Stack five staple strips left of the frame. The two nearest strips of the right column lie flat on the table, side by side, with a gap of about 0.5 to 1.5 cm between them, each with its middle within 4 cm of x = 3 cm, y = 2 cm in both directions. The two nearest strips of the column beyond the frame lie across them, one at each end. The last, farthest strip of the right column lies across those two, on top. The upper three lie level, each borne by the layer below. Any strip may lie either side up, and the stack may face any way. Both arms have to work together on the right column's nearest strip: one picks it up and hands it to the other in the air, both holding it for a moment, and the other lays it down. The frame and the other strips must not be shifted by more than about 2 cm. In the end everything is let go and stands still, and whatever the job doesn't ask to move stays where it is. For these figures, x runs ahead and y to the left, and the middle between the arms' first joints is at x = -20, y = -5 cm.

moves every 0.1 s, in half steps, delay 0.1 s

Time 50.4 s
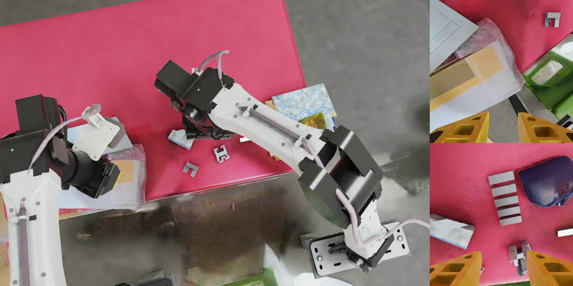C579 R496727300503600498600498506036 L448704276527596505586479454021

R510536497497474497500
R506516496497486497500
R501502498500492500500
hold
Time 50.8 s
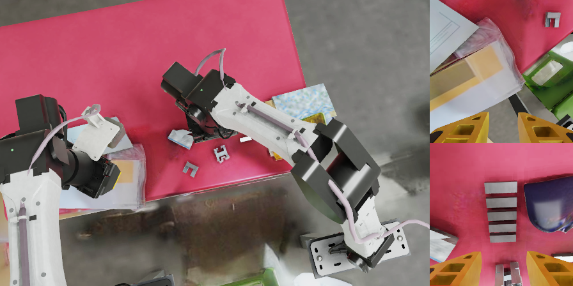C579 R498733301504600497598496520036 L448704276527596505586479454021

hold
hold
hold
hold
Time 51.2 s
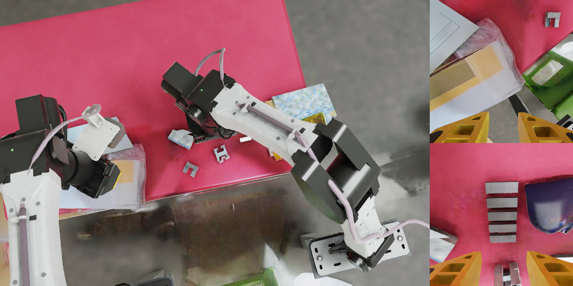C579 R498733301504600497598496522036 L448704276527596505586479454021

hold
R500496500
R499506497500498500500
R498512495500496500500
R498516493500494500500
R498518493
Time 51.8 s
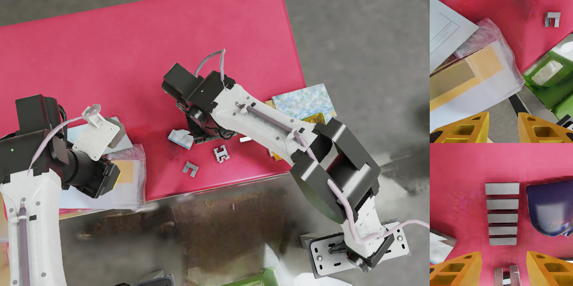C579 R498734301504600497597497523036 L448704276527596505586479454021

R498518493
R498518495
R498520493
R498520493
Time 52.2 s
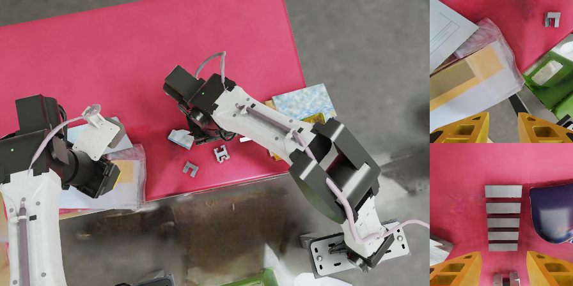C579 R498736301503600498597497524036 L448704276527596505586479454021

R498518493
R498516493
R498514493
R498512493
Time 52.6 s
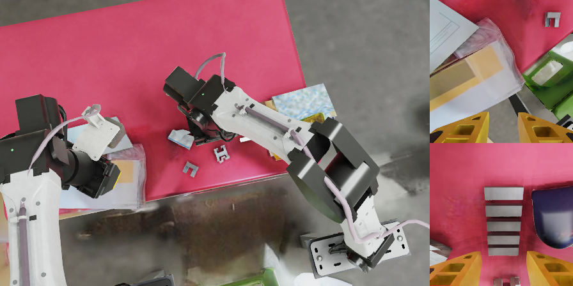C579 R498737301503600498597497524036 L448704276527596505586479454021

R498510493
R498510493
R498508493
R498504495
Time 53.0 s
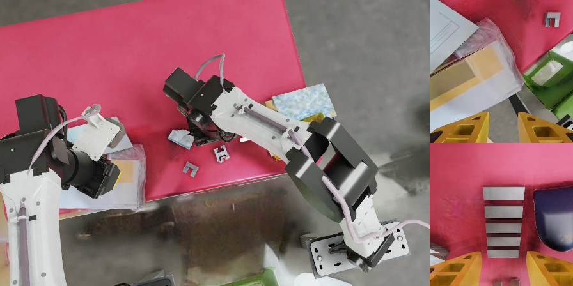C579 R498739300504600497597497524036 L448704276527596505586479454021

hold
hold
hold
R500500500500500500482
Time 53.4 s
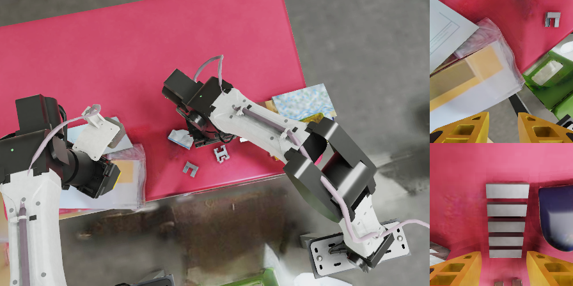C579 R498739300504600497597496525036 L448704276527596505586479454021

R500500500500500500482
R500500500500500500491
R500500500500500500495
R500500500500500500495
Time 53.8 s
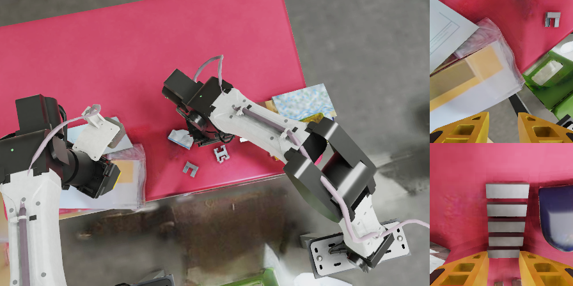C579 R498739300504600497597496525024 L448704276527596505586479454021

R500500500500500500495
R490472509504500506505
R481444516508500512500
R480422518508506512500
R477398521509512514500
R469382507511530515500
R462372492510548517500
R452400459509564514500
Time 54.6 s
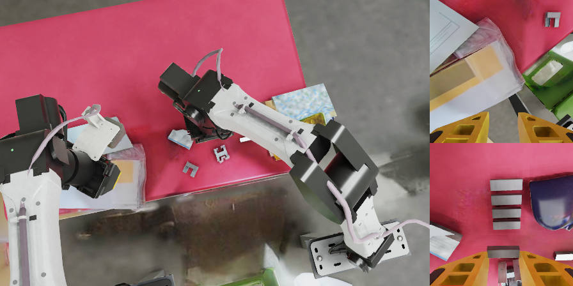C579 R496731300505600497598496519024 L448704276527596505586479454021

R446432436506572513500
R443464422502578507500
R444480420500582504500
R452496432500580504500
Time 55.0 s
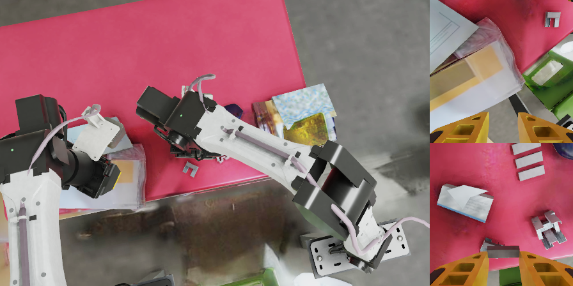C579 R488725288503600497599497490024 L448704276527596505586479454021

R462510444499576502500
R481528467498556499500
R494544483498540499500
R504534491499524497500
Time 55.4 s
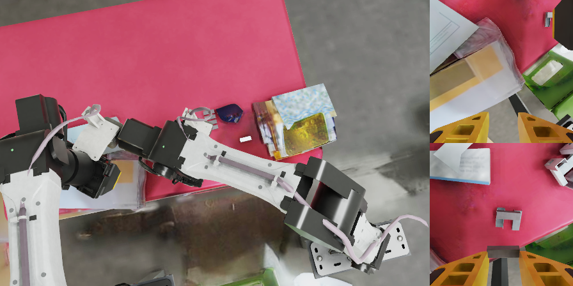C579 R481728278502600497592497462024 L448704276527596505586479454021

R507516494499514497500
R499500497500510500500
R497498501499506502500
hold
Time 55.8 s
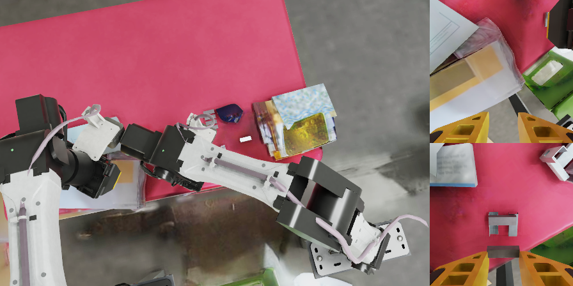C579 R482731277503600496590496456024 L448704276527596505586479454021

hold
hold
hold
hold
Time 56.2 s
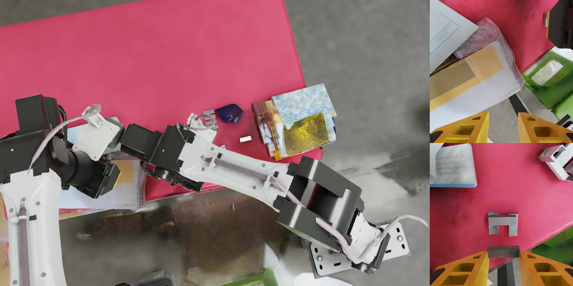C579 R482731277503600496589496455024 L448704276527596505586479454021

hold
hold
R500506504
R502514507499502502500
R505518504
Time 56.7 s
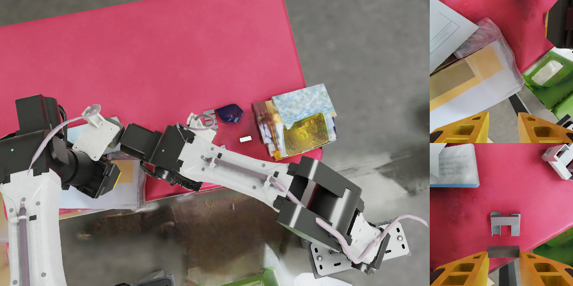C579 R481731278502600497589497455024 L448704276527596505586479454021

R509522499
R509524499
R508524501
R511524500
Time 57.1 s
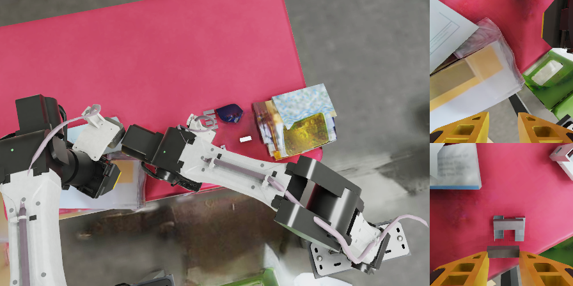C579 R481734278501600497589498455024 L448704276527596505586479454021

R508522501
R508516501
R508514501
R509510499
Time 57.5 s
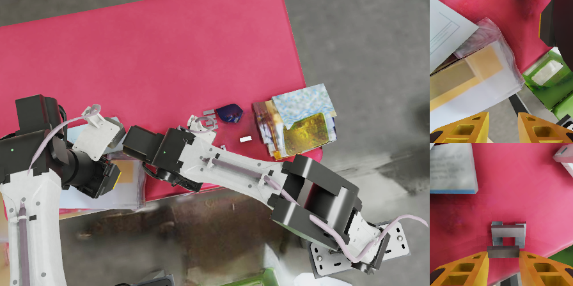C579 R481736278501600497589498454024 L448704276527596505586479454021

R506510500
R506508500
R506508500
R506506500
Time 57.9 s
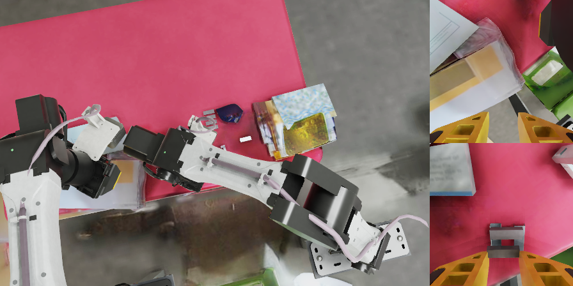C579 R481737278502600497589497454024 L448704276527596505586479454021

R504504500
hold
hold
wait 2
R500500500500500500515
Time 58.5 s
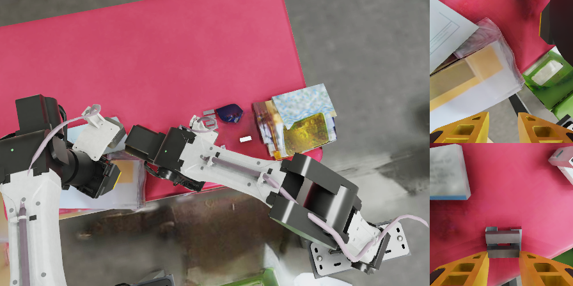C579 R482737278502600496589496454024 L448704276527596505586479454021

R500500500500502500515
R500500500500502500509
hold
hold
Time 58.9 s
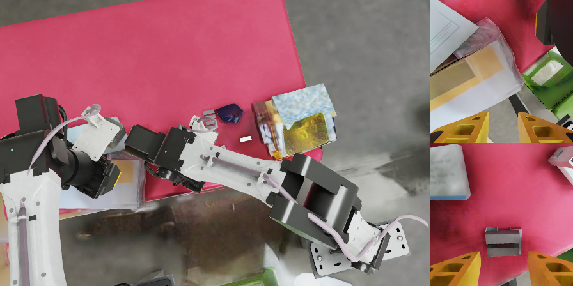C579 R482737278502600496589496454037 L448704276527596505586479454021

hold
R487470506504500506500
R477438510506500511500
R476408512507494514500
R473380515509490516500
R518390526506470511500
R560406539505454509500
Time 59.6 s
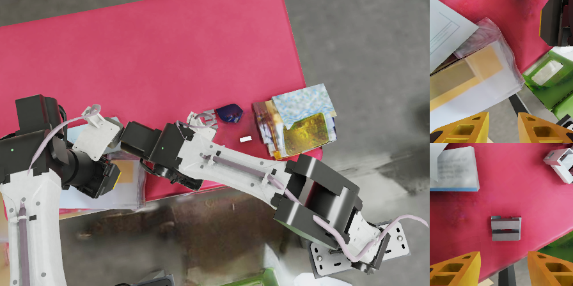C579 R482730279502600496590496456037 L448704276527596505586479454021

R594432556506440507494
R611456561506432502494
R611470563506424502500
R608472564507420503500
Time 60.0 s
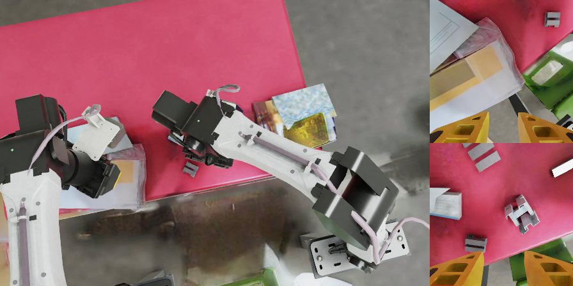C579 R498724288503600495597496477032 L448704276527596505586479454021

R586502553505422504500
R569534544503426503500
R539546522502444501500
R517542505502462501500
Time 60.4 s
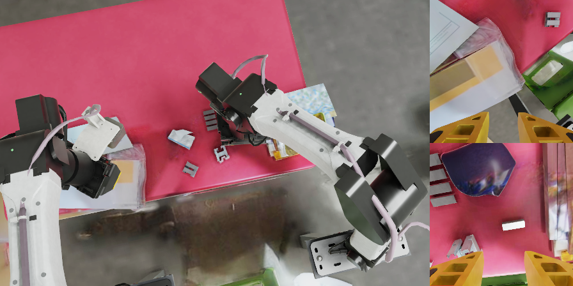C579 R513729297503600496600497509032 L448704276527596505586479454021

R502524501502478501500
R501512496501488498500
R498500499501492498500
R497496501
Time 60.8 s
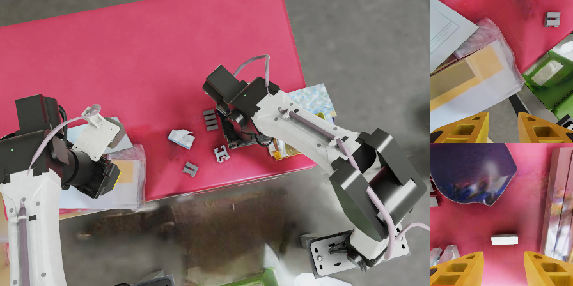C579 R515733298504600496598497519032 L448704276527596505586479454021

R497496501
R497494501
R499494504
R499494504
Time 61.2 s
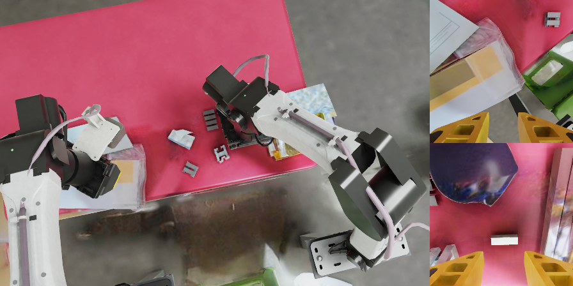C579 R515734297504600496598497521032 L448704276527596505586479454021

R499494504
R499494504
R499494504
R499494504
R497494503
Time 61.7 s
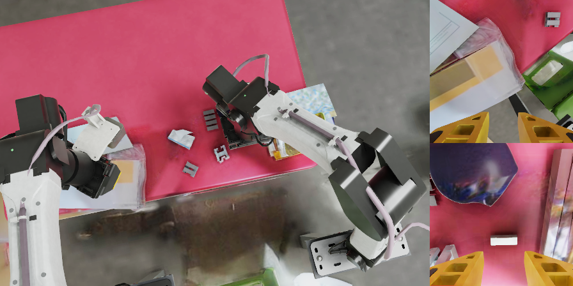C579 R516734298504600496598497521032 L448704276527596505586479454021

R497504503
R499510504501498503500
R500514500
R501520498
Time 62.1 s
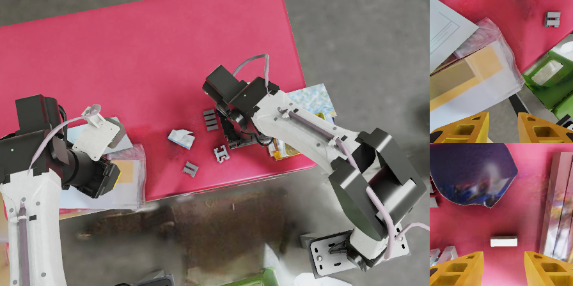C579 R515734298504600497598497522032 L448704276527596505586479454021

R505526493
R508528490497498497500
R511532487495498496500
R511532487495498496500
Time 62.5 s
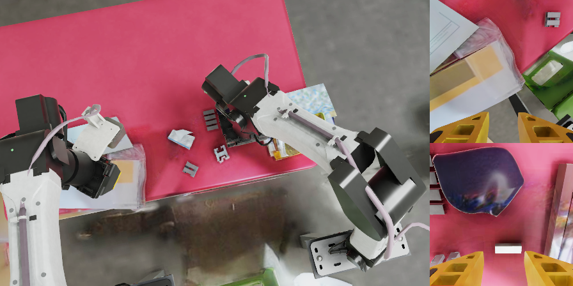C579 R514734299502600499597498522032 L448704276527596505586479454021

R511528489495500496500
R511526489495500496500
R511522489
R511522489
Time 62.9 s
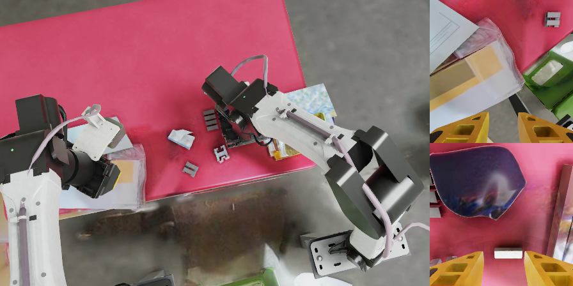C579 R514736299502600499597498523032 L448704276527596505586479454021

R511520487495500496500
R511520489495500496500
R510516491
R504510495
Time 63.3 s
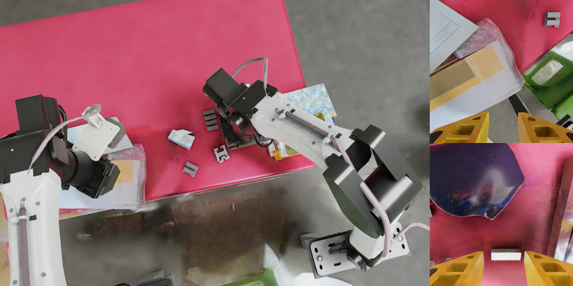C579 R515738298503600498597497523032 L448704276527596505586479454021

R503504499
hold
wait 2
R499504497
R499506497
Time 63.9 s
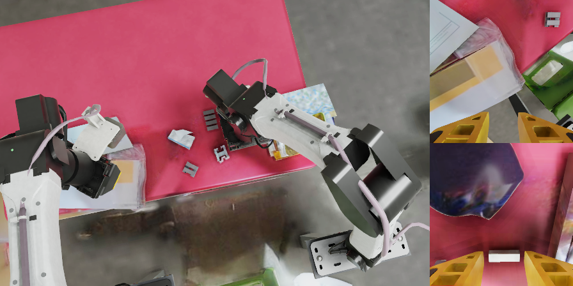C579 R515738298504600497597497523032 L448704276527596505586479454021

R501506498
hold
hold
hold
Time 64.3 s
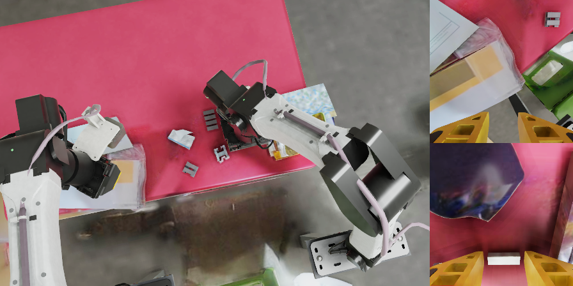C579 R516739298504600497597497523032 L448704276527596505586479454021

hold
R500500500500500500486
R500500500500500500486
R500500500500500500493
R500500500500500500495
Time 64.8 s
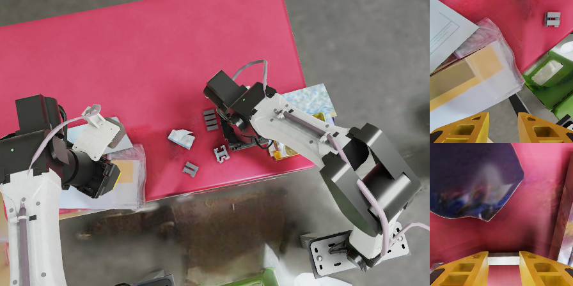C579 R516739298504600497597497523024 L448704276527596505586479454021

R500500500500500500495
R500500500500500500495
R489472511504500506505
R481442521509500510500
R479412522511492511500
R473386524515484512500
R456382508513462511500
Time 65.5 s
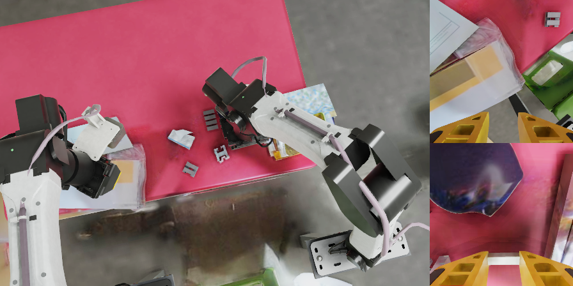C579 R515735298504600497597496525024 L448704276527596505586479454021

R438392493509444510500
R409424469508430507500
R389450454508422507500
R382472445505422504500
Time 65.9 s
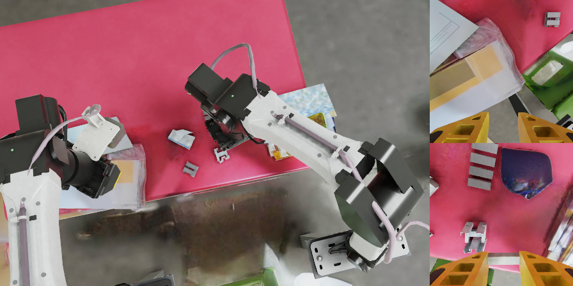C579 R506722296502600501587498549024 L448704276527596505586479454021

R387488443502422501500
R399498450502428501500
R408504455503432503500
R447528464501454498500
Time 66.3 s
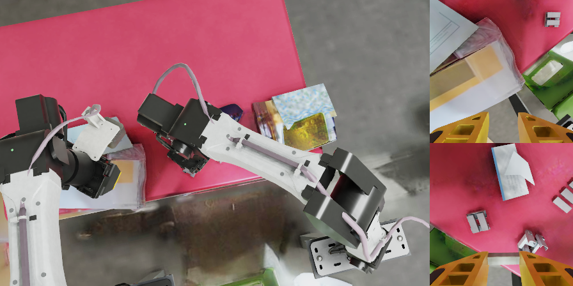C579 R489723287501600502561498579024 L448704276527596505586479454021

R483550472496472494500
R500536485498488495500
R504520489498494495500
R498502493
